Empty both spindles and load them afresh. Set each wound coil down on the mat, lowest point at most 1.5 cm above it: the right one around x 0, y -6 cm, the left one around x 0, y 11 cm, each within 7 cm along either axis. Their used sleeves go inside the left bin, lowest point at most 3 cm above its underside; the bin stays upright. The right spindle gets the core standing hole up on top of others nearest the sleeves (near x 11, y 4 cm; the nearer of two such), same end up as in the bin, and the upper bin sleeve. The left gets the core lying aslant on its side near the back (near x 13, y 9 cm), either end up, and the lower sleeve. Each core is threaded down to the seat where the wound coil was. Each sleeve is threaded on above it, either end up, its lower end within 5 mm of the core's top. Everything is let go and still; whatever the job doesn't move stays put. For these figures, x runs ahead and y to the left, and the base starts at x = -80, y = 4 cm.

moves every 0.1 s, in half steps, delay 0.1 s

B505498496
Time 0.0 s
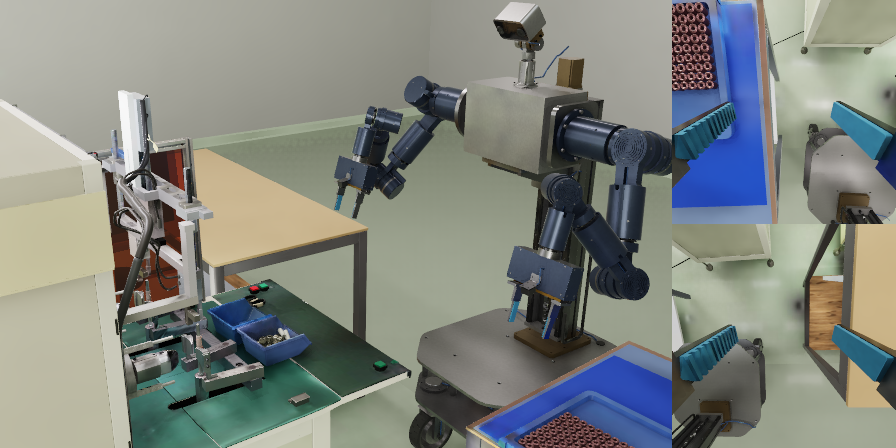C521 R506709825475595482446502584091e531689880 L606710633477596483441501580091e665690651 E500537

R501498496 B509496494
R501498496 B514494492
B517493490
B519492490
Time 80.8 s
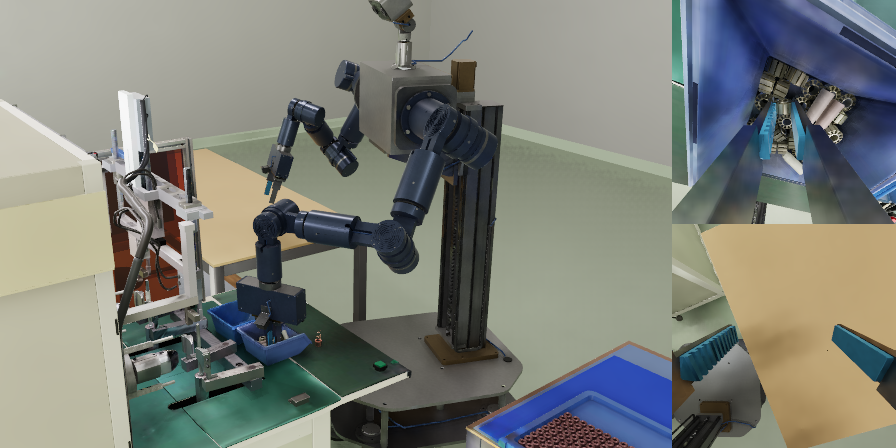C521 R443709863471595491475502597091e496679913 L463733649502600503412500547014e528655629 E500537

hold
L500496500
L500494500
L500486500
L500480500
L499470502
L500460506500502500500
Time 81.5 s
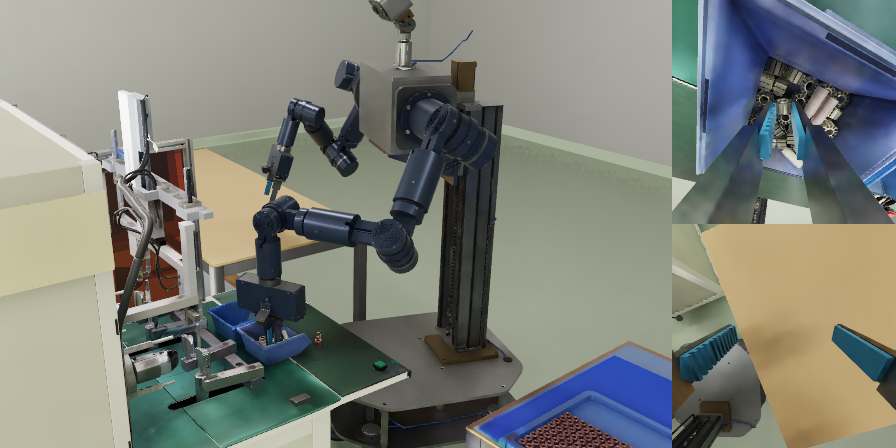C521 R443709863471595491475502597091e496679913 L463729649502600503412500547014e528655629 E500537

L506464522500506500500
L513472537500508500500
L520488551500512500500
L522500564500516500500
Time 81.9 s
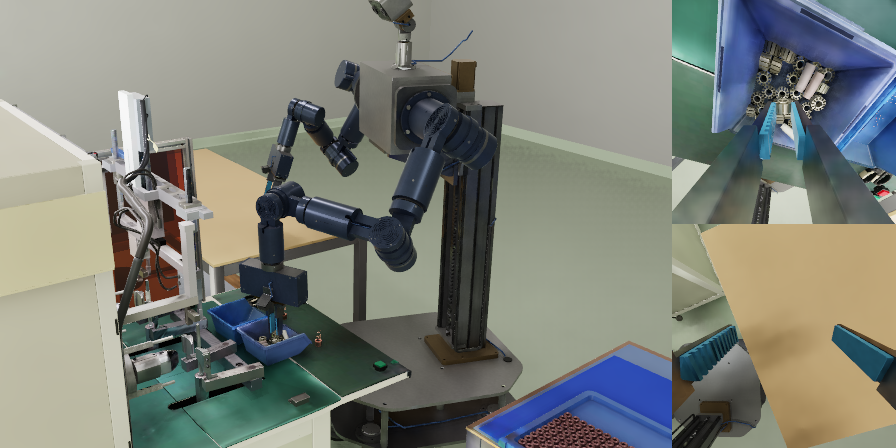C521 R443709863471595491475502597091e496679913 L465724655502600503414500551014e527654629 E500537

L525504571500518500500
L525504571500516500500
L525506569500516500500e497536534
L526508567500518500500e499542541
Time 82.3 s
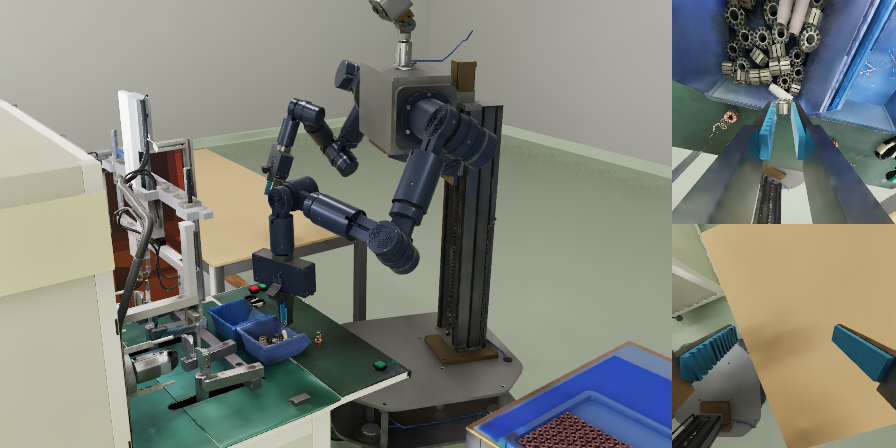C521 R443709863471595491475502597091e496679913 L470724670502600503421500561014e526658633 E500537

L528516559500516500500
L528522549500514500500
L521524528501508498500
L516524517501506498500e518534526
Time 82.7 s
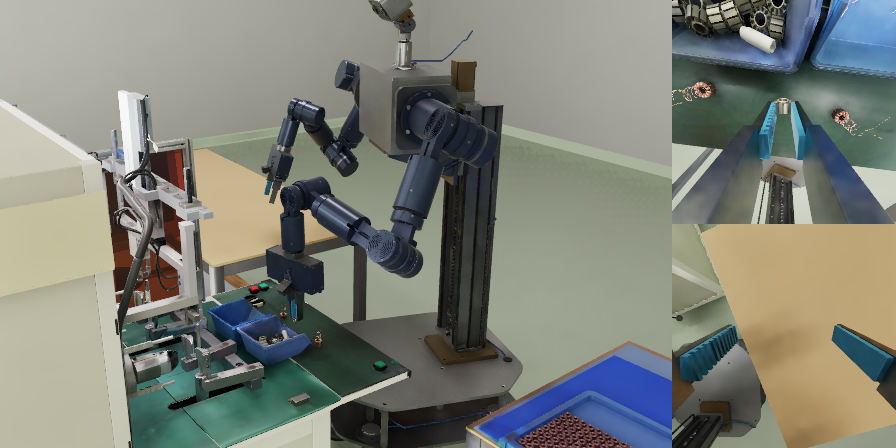C521 R443709863471595491475502597091e496679913 L476729681503600502429501570014e527665639 E500537

L508520508e520534526
L505518503
L502510501
L500504500
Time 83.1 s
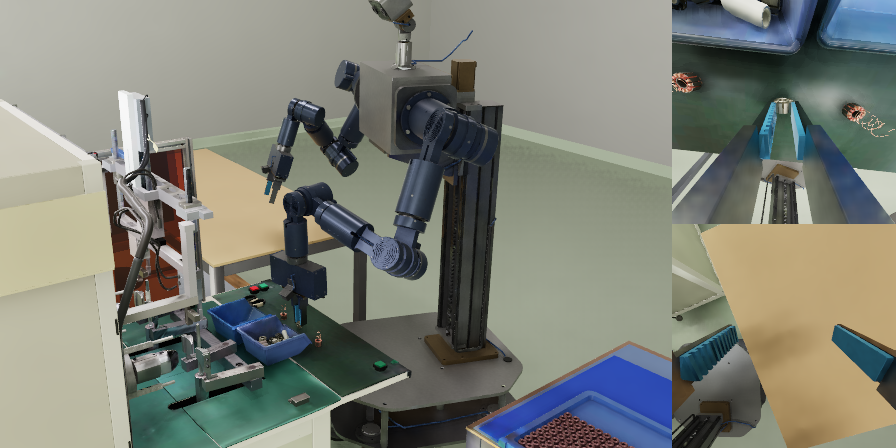C521 R443709863471595491475502597091e496679913 L477732682503600502430501571014e530670642 E500537

Le506510510
Le506510510
hold
hold
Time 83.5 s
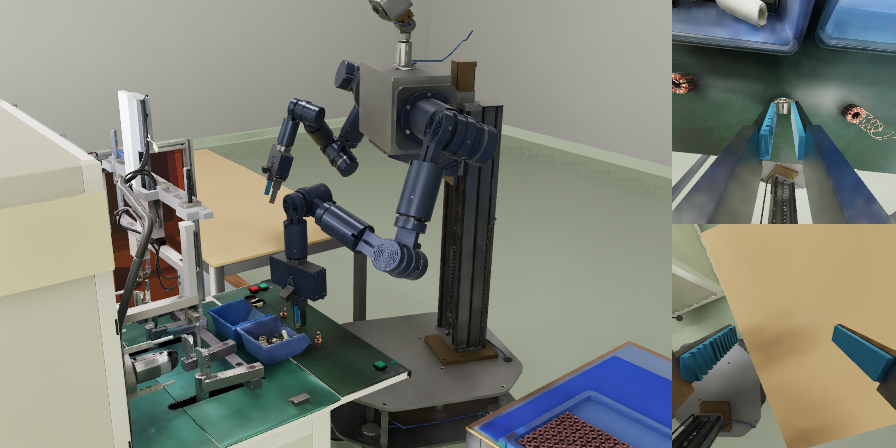C521 R443709863471595491475502597091e496679913 L477733683503600502430500571014e530671644 E500537

hold
L500500500500500500514
L500500500500500500509
hold
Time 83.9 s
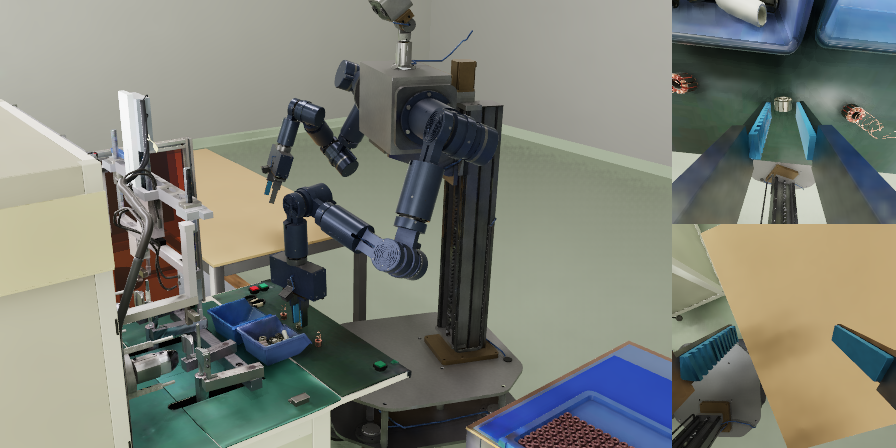C521 R443709863471595491475502597091e496679913 L477733683503600502430500571025e530671644 E500537

hold
hold
L500500500502500499500
L498500499505500495500
L497504497509500490500
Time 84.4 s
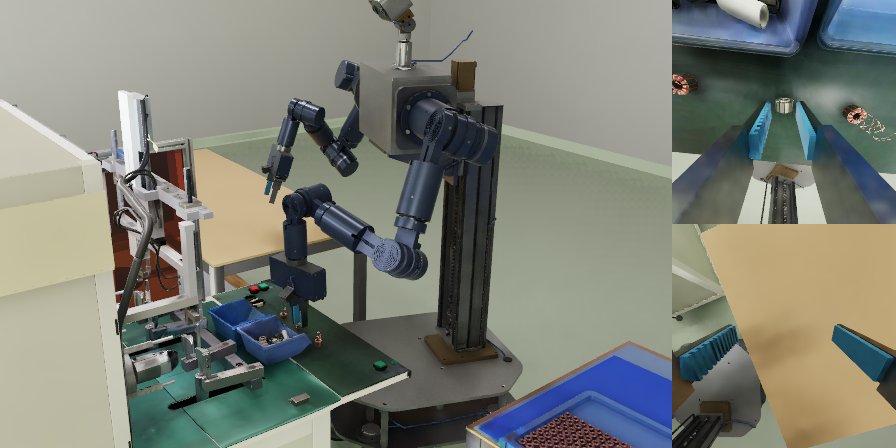C521 R443709863471595491475502597091e496679913 L477733682504600503430501571024e530671644 E500537

L497506497514500487500
L497506497516500486500
L495506497517498484500
L494502498511498489500
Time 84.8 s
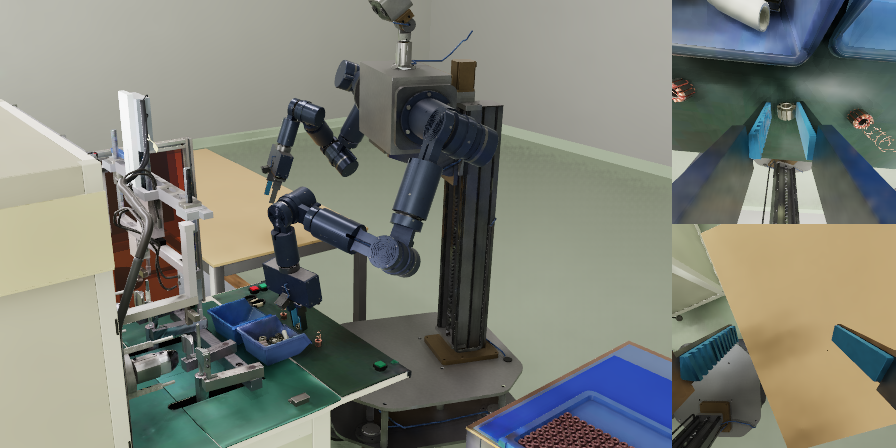C521 R443709863471595491475502597091e496679913 L477735681514598513430501572024e528669643 E500537

L496500501508500494500
hold
hold
hold
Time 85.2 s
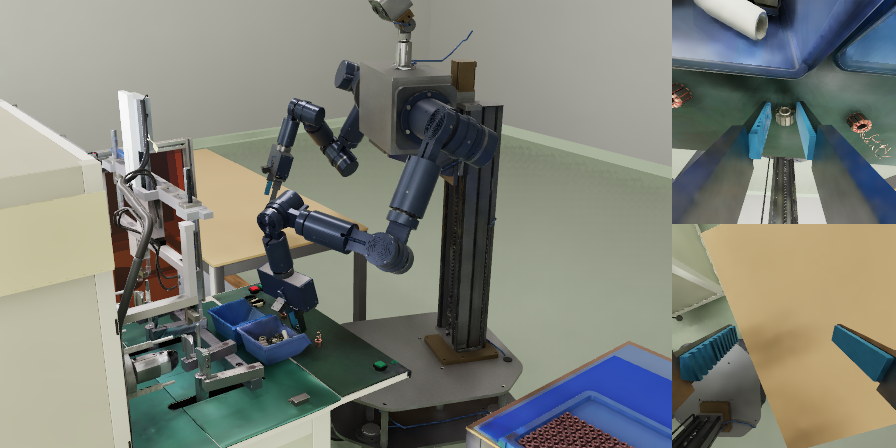C521 R443709863471595491475502597091e496679913 L476735681519597518430501571024e526667644 E500537

hold
L500498500500500500495
L500498500500500500495
L500500500500500500491
L500500500500500500491
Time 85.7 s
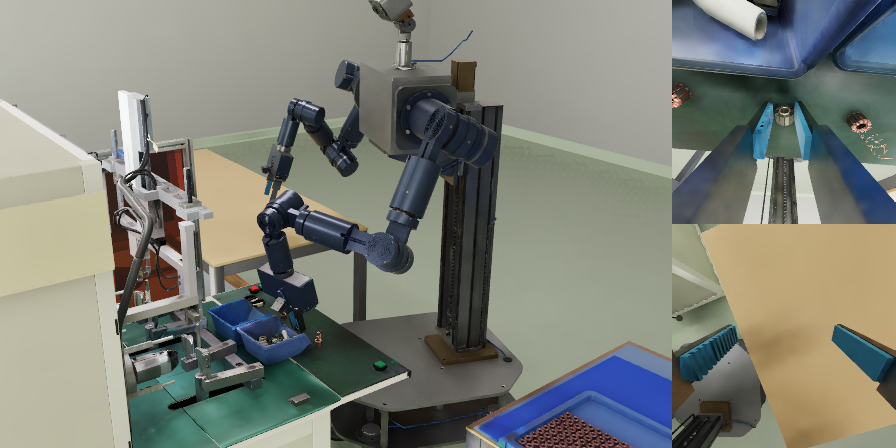C521 R443709863471595491475502597091e496679913 L476735681519597518430501571018e526667644 E500537

L500498500500500500492
L500498500500500500495
L500500500500500500495
L500500500500500500506
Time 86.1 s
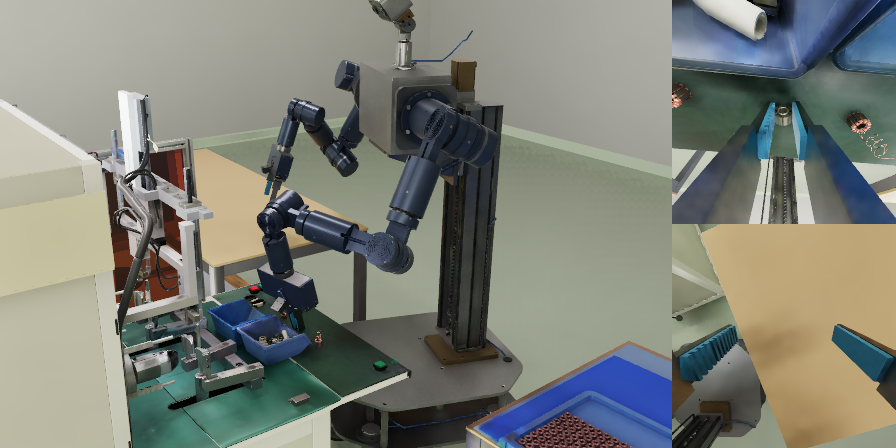C521 R443709863471595491475502597091e496679913 L476735681519597518430501571016e526667644 E500537

hold
hold
hold
L500492500
L500486500
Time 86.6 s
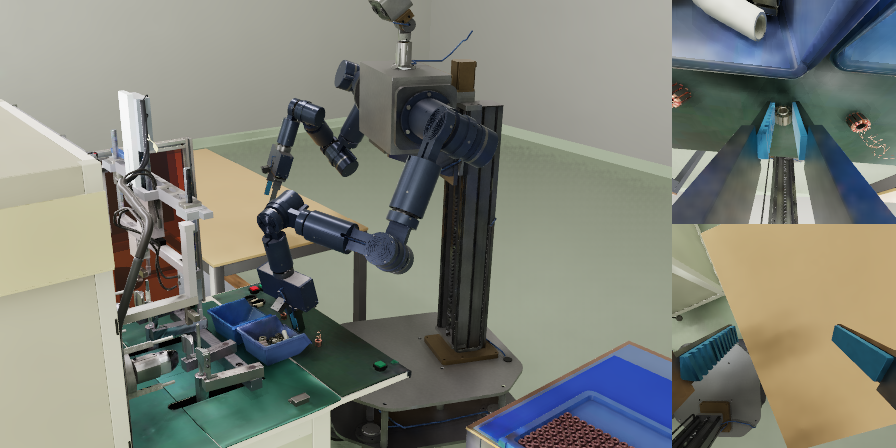C521 R443709863471595491475502597091e496679913 L476735681519597518430500571016e525667644 E500537

L495466497
L493446494
L486438484494500507500
L480434476491500512500
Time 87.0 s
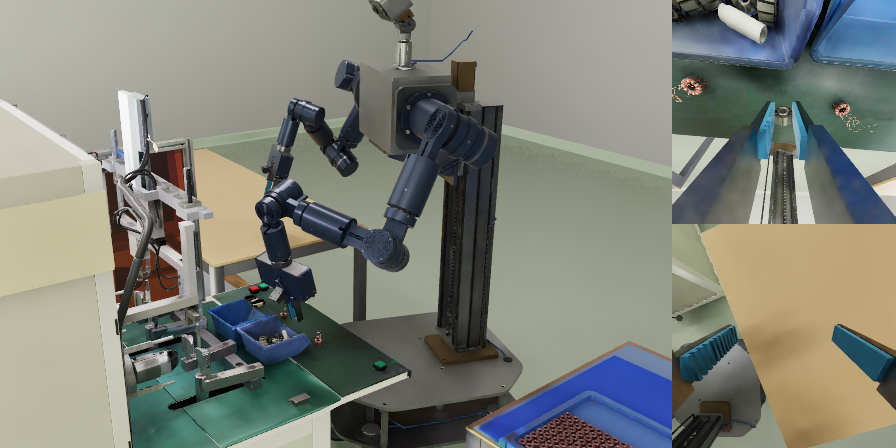C521 R443709863471595491475502597091e496679913 L474725680517597517430500571016e524664642 E500537

L477448463485502519500
L473464453479504525500
L472474449475502531500
L473478447475502533500
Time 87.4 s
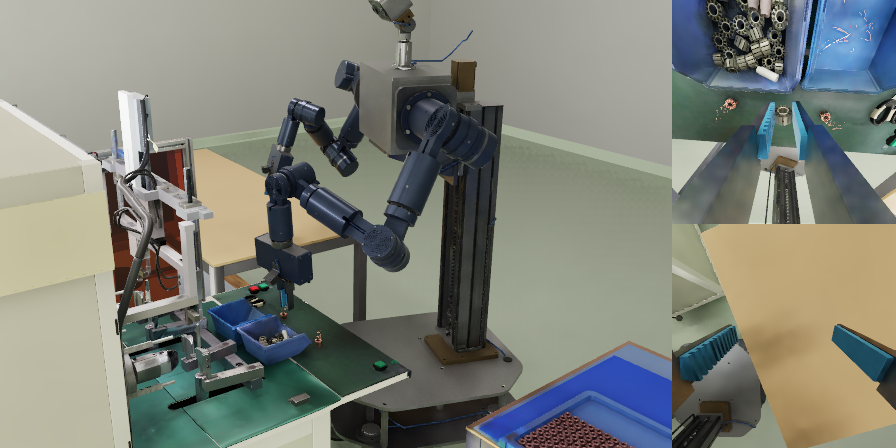C521 R443709863471595491475502597091e496679913 L469716671499600502431498573016e525661637 E500537

L473478447475504533500
L471478447475504533500
L473478447475504531500e532514488
L471476447475502533500e537520491
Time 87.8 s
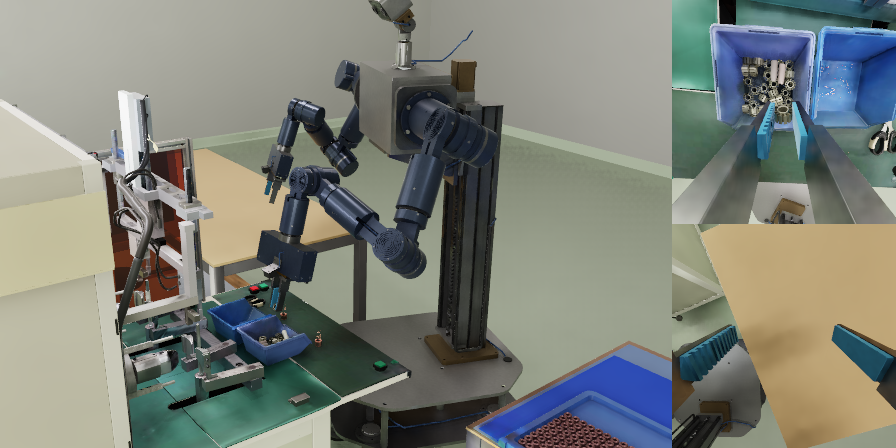C521 R443709863471595491475502597091e496679913 L462711659474595483434495575016e532662632 E500537

L470476449475502533500
L473478447475504533500
L473478447475504533500
L473476447475502533500e554528500
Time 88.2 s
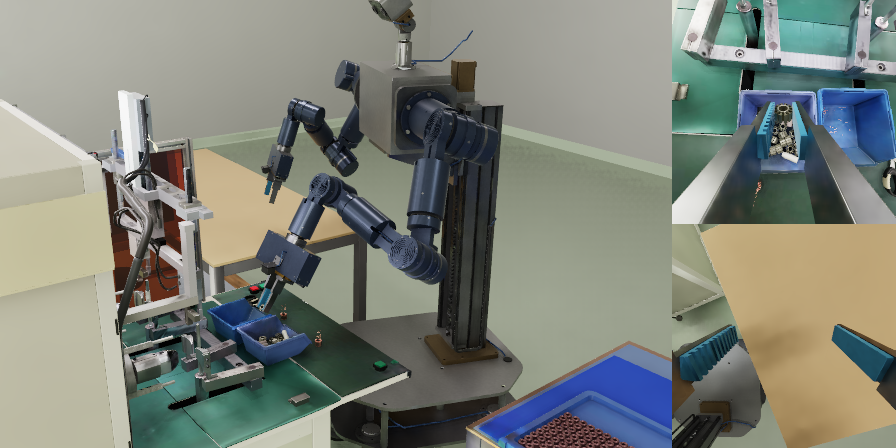C521 R443709863471595491475502597091e496679913 L455706648451581467438494578016e541665629 E500537

L475476448475502533500e558534507
L474478450475502533500
L474478450475504531500
L474476450473504530500
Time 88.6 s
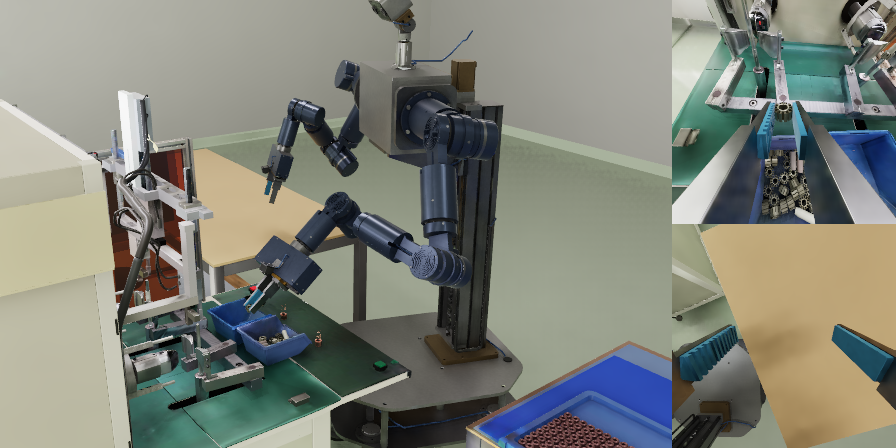C521 R443709863471595491475502597091e496679913 L449700637432558455441493580016e553669628 E500537

L474476450473504532500e552518506
L472476449475504533500e552518508
L475476448475502531500
L474476452473504530500
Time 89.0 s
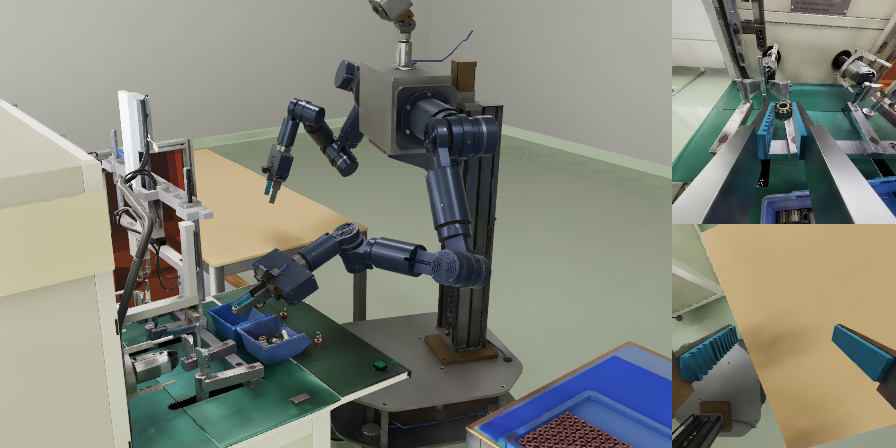C521 R443709863471595491475502597091e496679913 L443695625420530448444495582016e562670627 E500537

L474476452473504532500
L474476452473504532500
L473476453476504529500
L470480457479502523500
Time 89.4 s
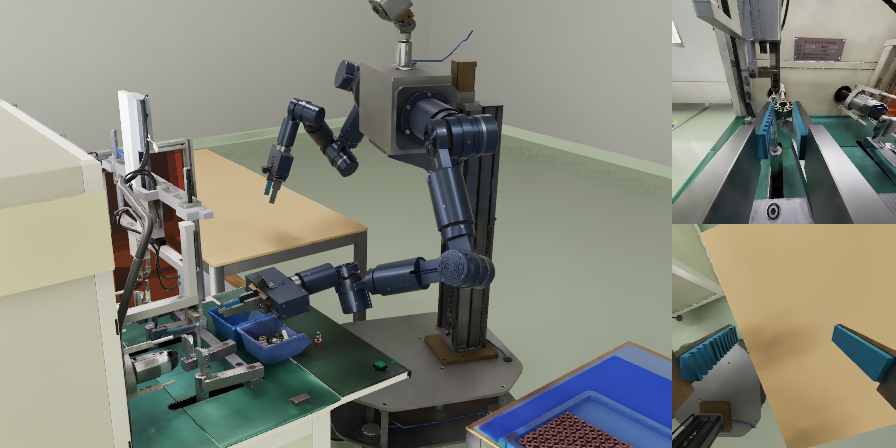C521 R443709863471595491475502597091e496679913 L437689614415500447447498584016e563670627 E500537

L470482465486502515500
L472486472492502508500
L480490482497500505500
L486494492
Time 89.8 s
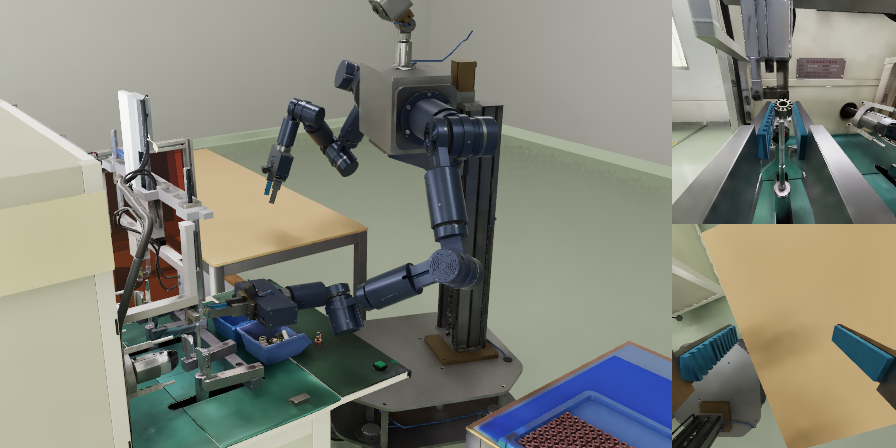C521 R443709862471595491475502597091e496679913 L432687608416489447447499585016e559670628 E500537

L493498496
hold
hold
hold
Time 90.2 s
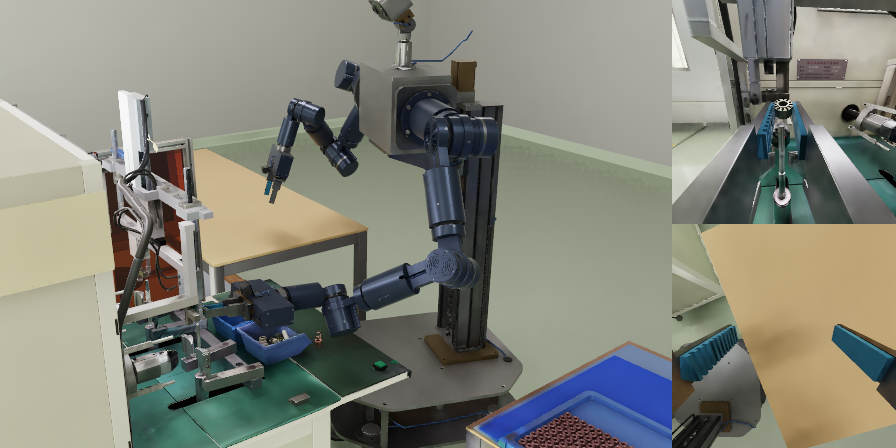C521 R443709862471595491475502597091e496679913 L431686607416489447447499585016e558670628 E500537

L500504500
L502508499501500498500
L501512498501500496500
L499516496503500497500
L497512495
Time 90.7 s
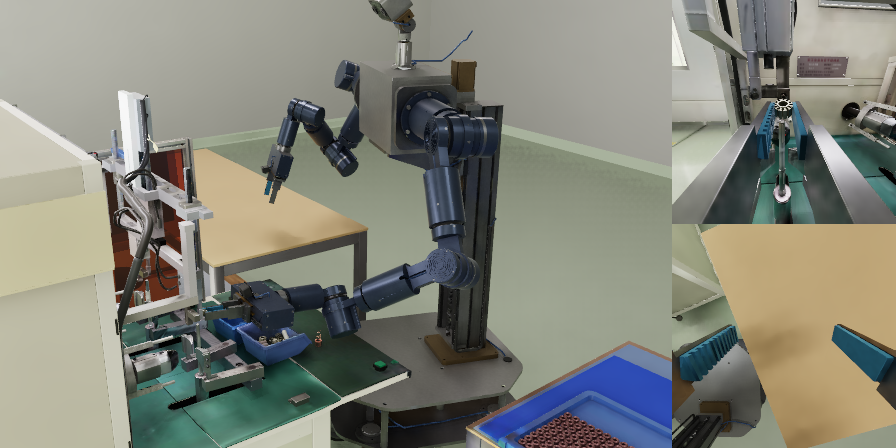C521 R443709862471595491475502597091e496679913 L431689607415491448447499585016e558670628 E500537

L495508497
L495504497
L496502499
hold
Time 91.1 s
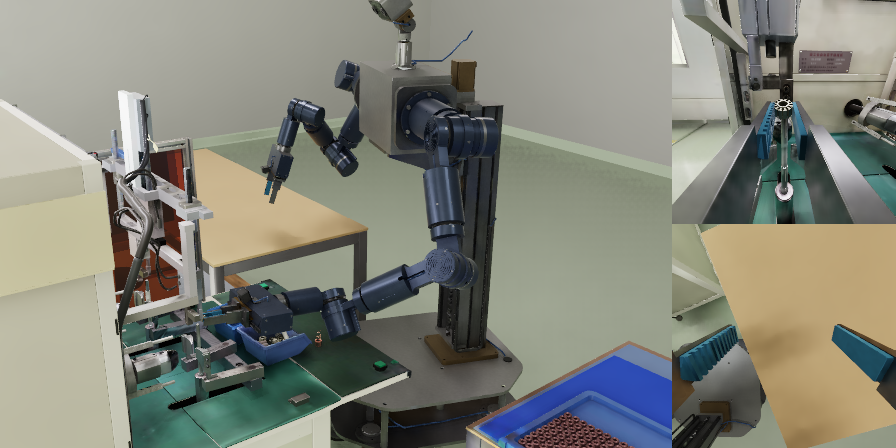C521 R443709862471595491475502597091e496679913 L430690606415492447447499585016e557670628 E500537

hold
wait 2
L498500499
L497500497
L495504497
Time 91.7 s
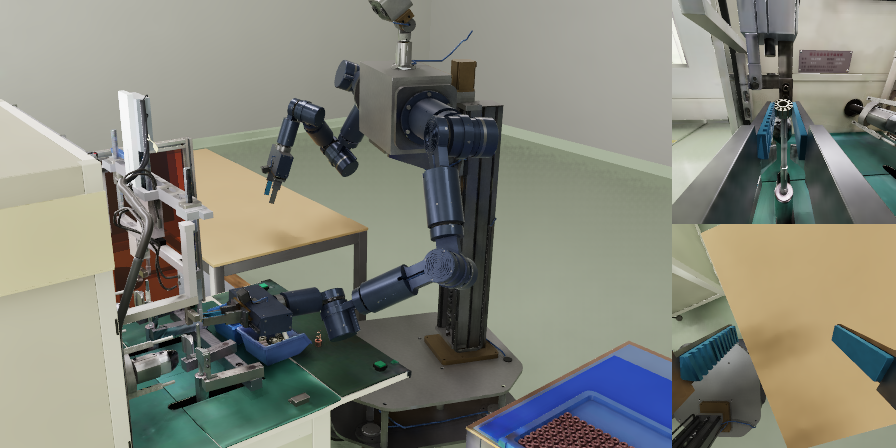C521 R443709862471595491475502597091e496679913 L430691606415492447447499585016e556670629 E500537

L492506498
L492504498
L493504496
L495506497501500496500
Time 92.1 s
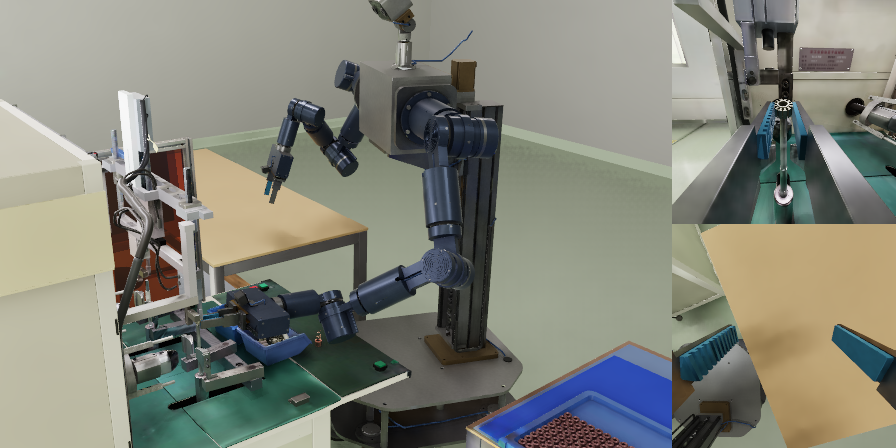C521 R443709862471595491475502597091e496679913 L428692605415491447447499585016e556670629 E500537

L497508497504500493500
L499506498510500484500
L501506498515500475500
L502512499517500474500
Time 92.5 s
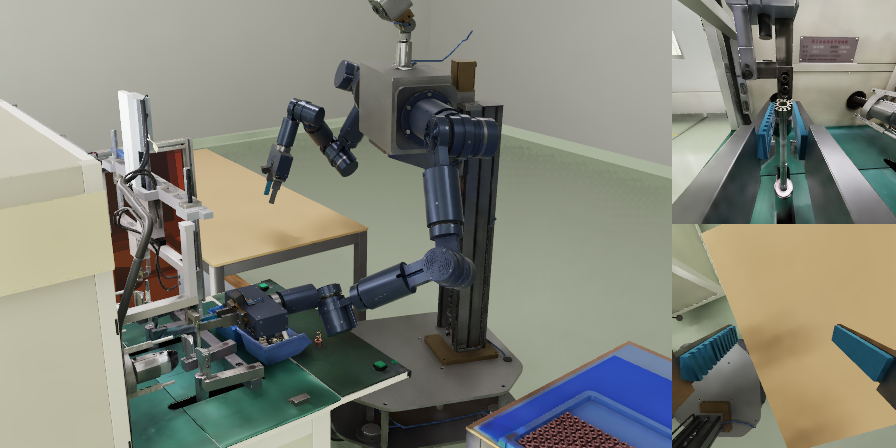C521 R443709862471595491475502597091e495679913 L428693605415505447447500585016e556668627 E500537

L502510501516500477500
L502508501510500484500
L500504500505500491500
hold
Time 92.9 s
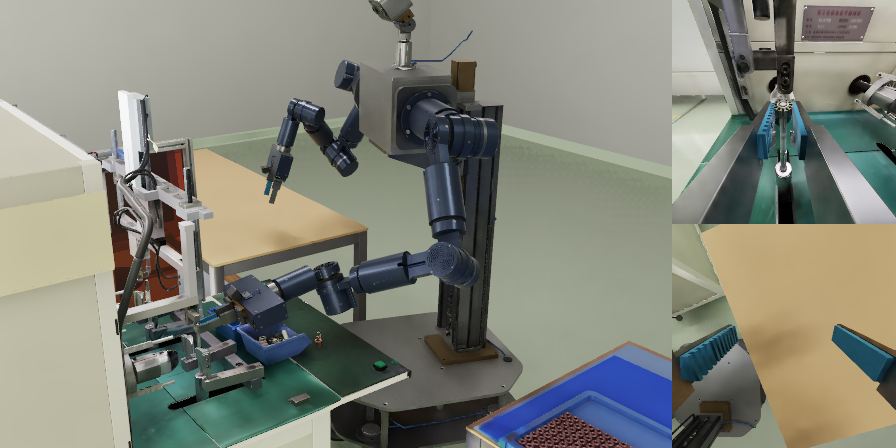C521 R443709862471595491475502597091e496679913 L428695605417520448447500585016e557665623 E500537

hold
hold
hold
L500502500500500500508
L500506500
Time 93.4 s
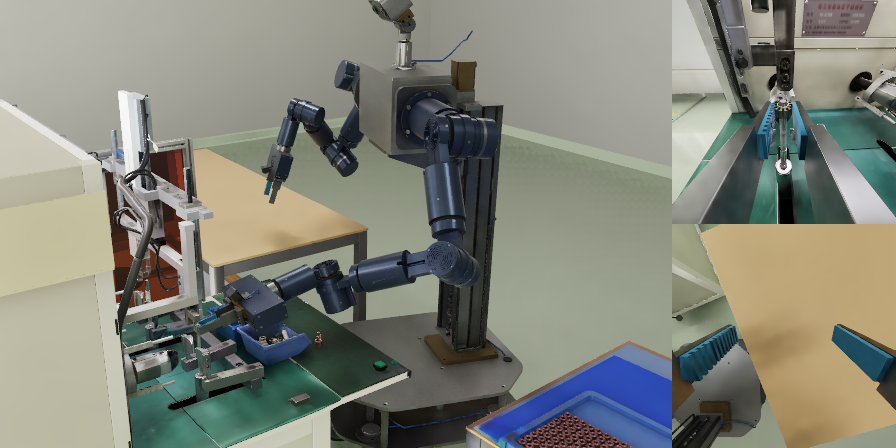C521 R443709862471595491475502597091e496679913 L428695605417521448447500585016e557665623 E500537

L500516500
L500524500
L502534501
L502546501
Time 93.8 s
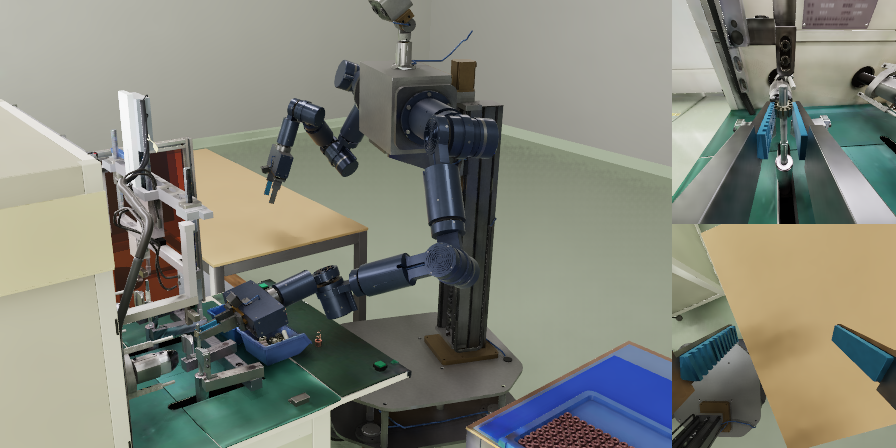C521 R443709862471595491475502597091e496679913 L428700605417520448447500585017e557666625 E500537

L501540502
L501532502
L500520500
L500508500
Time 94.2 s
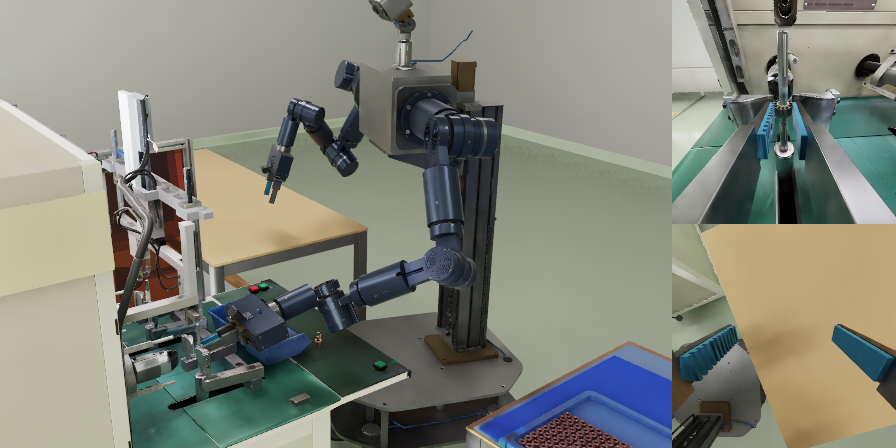C521 R443709862471595491475502597091e496679913 L428708605417520448447500585017e556669627 E500537

hold
hold
hold
hold
L500500500502500499514
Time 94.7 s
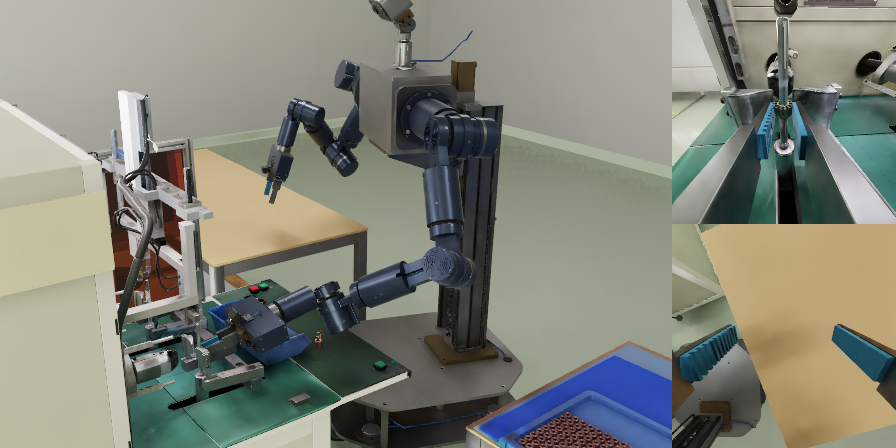C521 R443709862471595491475502597091e496679913 L428708605417520448447500585016e556669627 E500537

L500500500502500499505
L500498500500500500494
hold
hold
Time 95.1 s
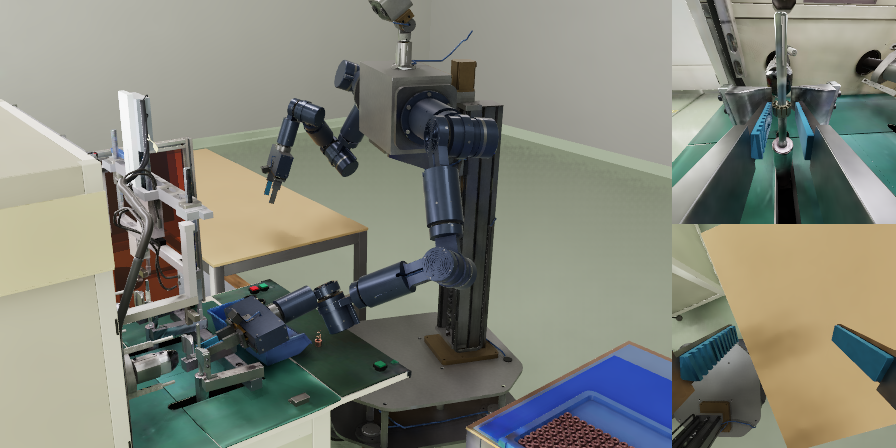C521 R443709862471595491475502597091e496679913 L428709605417521449447499585022e556669628 E500537

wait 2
L503498503
L507498506
L523494514
L535488524
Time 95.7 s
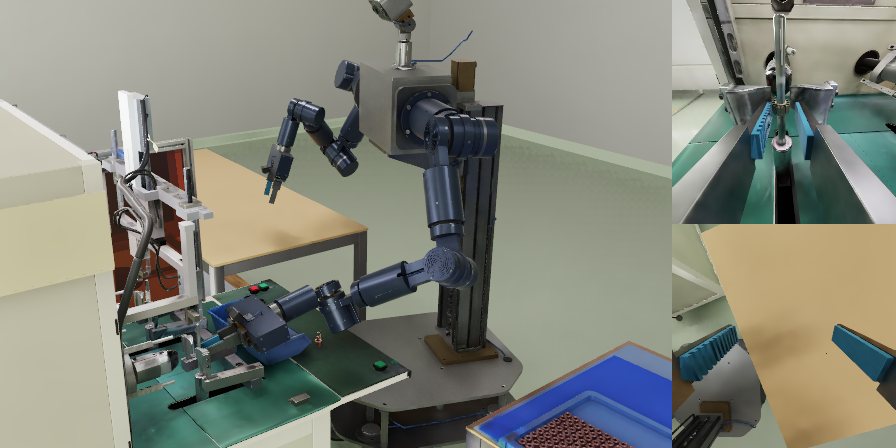C521 R443709862471595491475502597091e496679913 L430708607417521449448499585022e557669627 E500537

L543490534510492494500
L546492543519486491500
L543502547531480485500
L535510549538474481500
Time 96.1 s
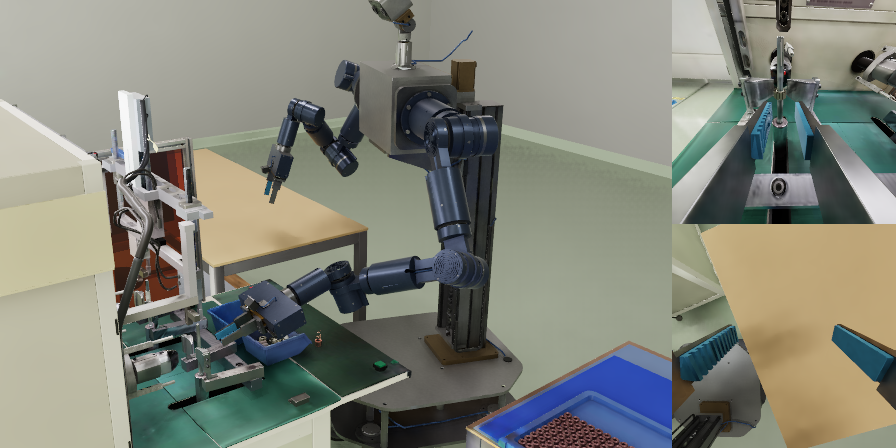C521 R443709862471595491475502597091e496679913 L439706614422531445441495581022e560671628 E500537

L531510554544470481500
L529510553544470481500
L529512553545468479500
L527510555545468479500
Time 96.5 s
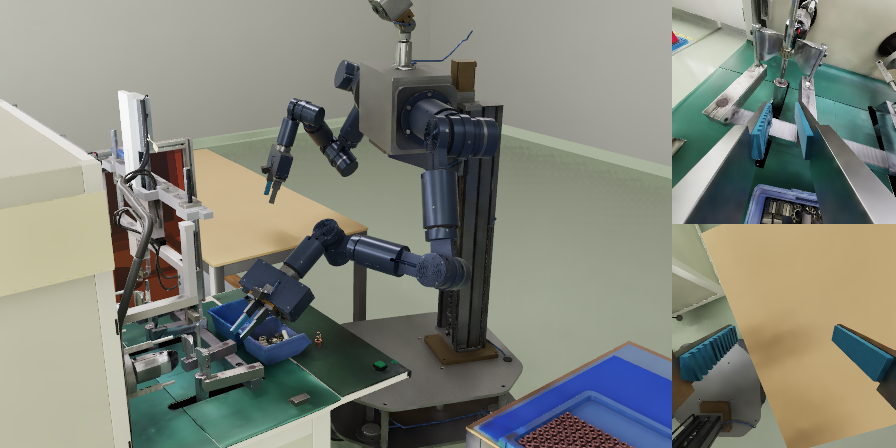C521 R443709862471595491475502597091e495679913 L448710626445563445420481558022e550676638 E500537

L527508555544470481500
L526508557544470481500
L526508557543470478500
L527506555543470478500
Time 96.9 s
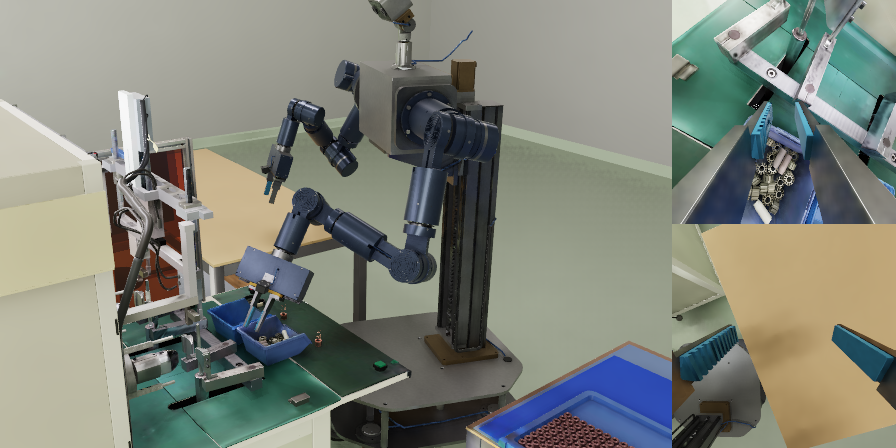C521 R443709862471595491475502597091e495679913 L454712638468586460407480530022e537677649 E500537

L526508557544470481500
L528508557544470481500
L528506557545470479500
L528506557545470479500
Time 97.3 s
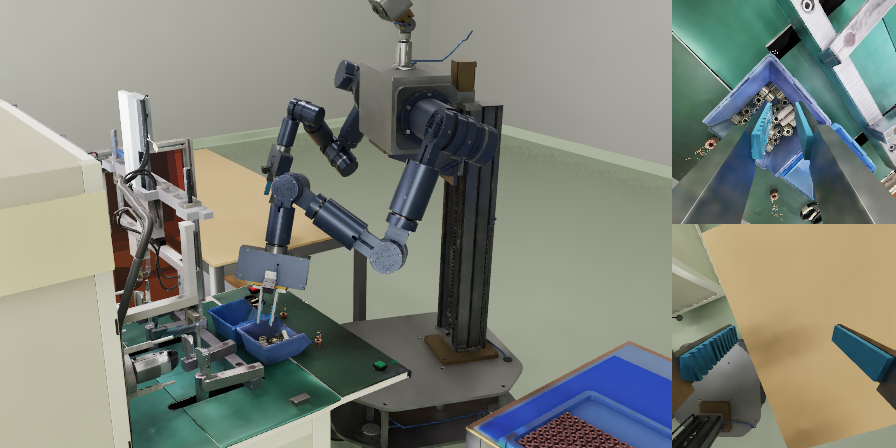C521 R443709862471595491475502597091e495679913 L460715649487598483401488505022e528675656 E500537

L526506557545470479500
L526506557545470479500
L524514550538474483500
L518522542533478486500
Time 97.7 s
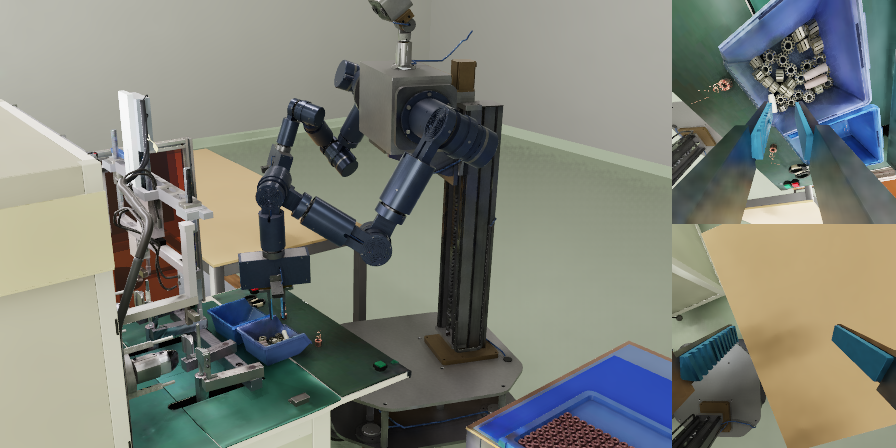C521 R443709862471595491475502597091e495679913 L466717662503598518403507479022e522673663 E500537

L511532528521486491500
L507536514510494494500
L505528505505498497500
L501520502e512504487
